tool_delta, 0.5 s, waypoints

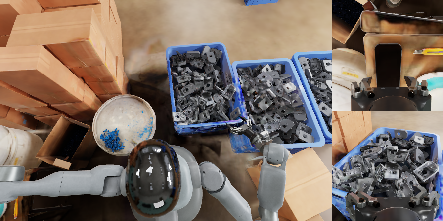R 407 938 273, -36 57 74, 90 0 44, 97. L -962 996 -99, -33 94 -10, 28 0 -96, 74. Camera 1153, -1 94 34, 100 1 0

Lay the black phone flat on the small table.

L522474441505500513501
